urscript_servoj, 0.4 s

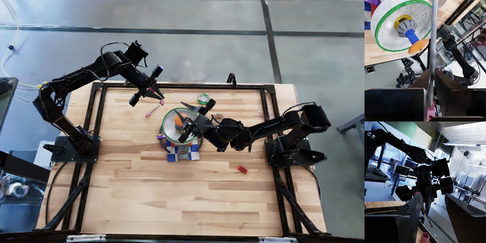R joints 10 93 59 48 46 -30, 51 12 353, 61 78 15, 71 -62 33, 30. L joints 42 91 82 -48 54 -91, 136 89 281, -40 -77 -49, 57 -63 52, 6. Camera -314 6 1024, 42 0 -91, 1 -100 1
servoj([0.1712, 1.6308, 1.0273, 0.8459, 0.8048, -0.5193]) # right
rq_move(159) # right
servoj([0.7407, 1.5916, 1.4267, -0.8356, 0.9490, -1.5895]) # left
rq_move(237) # left

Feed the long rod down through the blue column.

rq_move(160) # right
servoj([0.7233, 1.6095, 1.4621, -0.8317, 0.9825, -1.6844]) # left
rq_move(255) # left
